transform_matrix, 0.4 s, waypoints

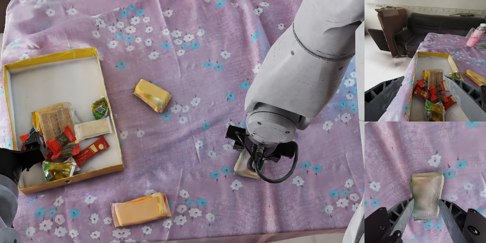R 254 -254 18, 0 0 -100, 71 70 0, 44. L 452 186 168, 80 -15 -58, -16 -99 4, 83. Camera 100 2 825, 34 -17 -93, -44 -90 0
right matrix: -0.702 0.712 -0.005 0.254 0.712 0.702 0.000 -0.254 0.003 -0.004 -1.000 0.018; gripper: 0.044
left matrix: 0.582 -0.158 0.798 0.452 -0.060 -0.987 -0.152 0.186 0.811 0.041 -0.584 0.168; gripper: 0.083

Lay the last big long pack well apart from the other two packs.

right matrix: -0.704 0.710 -0.004 0.254 0.710 0.704 -0.001 -0.254 0.002 -0.003 -1.000 0.018; gripper: 0.065
left matrix: 0.632 -0.308 0.711 0.448 -0.237 -0.950 -0.201 0.171 0.738 -0.041 -0.674 0.159; gripper: 0.072
